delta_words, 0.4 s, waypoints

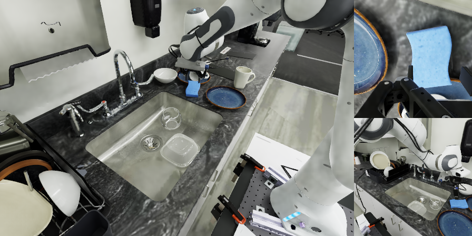R 109 454 835, 9 97 22, -94 1 34, 66. Camera 543, 3 66 75, 100 -5 0

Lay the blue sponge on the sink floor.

R right 8 down 66 away 16 tipaway 1 open 21
